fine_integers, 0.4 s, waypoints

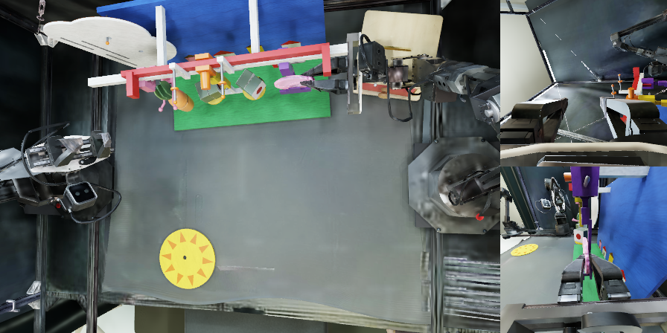R 210 -154 159, -1 100 1, 100 1 2, 6. L 73 195 339, 9 -87 48, 24 -45 -86, 40. Camera 1 -209 875, 5 23 -97, 1 -97 -23
20955,-15392,15918,-11829,-12206,-12248,593,7331,19502,33904,703,14813,-24763,4050

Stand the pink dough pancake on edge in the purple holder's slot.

20665,-15388,15685,-11835,-12252,-12139,0,7331,19508,33882,700,14828,-24746,4046
